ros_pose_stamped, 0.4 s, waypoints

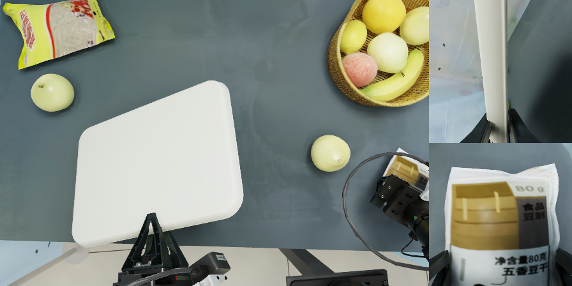R 201 -360 58, 35 -23 -91, -55 -84 0, 90. L 202 102 226, 95 0 -32, -29 -45 -85, 16. Camera 270 20 703, 9 -2 -100, -7 -100 2
right_pose: {position: {x: 0.2009, y: -0.3604, z: 0.0582}, orientation: {x: 0.936, y: -0.279, z: 0.205, w: 0.061}}
right_gripper: {position: 0.0897}
left_pose: {position: {x: 0.2016, y: 0.1017, z: 0.2260}, orientation: {x: -0.692, y: 0.428, z: -0.494, w: 0.306}}
left_gripper: {position: 0.0158}

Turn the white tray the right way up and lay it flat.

right_pose: {position: {x: 0.2010, y: -0.3605, z: 0.0582}, orientation: {x: 0.936, y: -0.279, z: 0.205, w: 0.061}}
right_gripper: {position: 0.0845}
left_pose: {position: {x: 0.2103, y: 0.0892, z: 0.2476}, orientation: {x: -0.763, y: 0.250, z: -0.572, w: 0.167}}
left_gripper: {position: 0.0000}
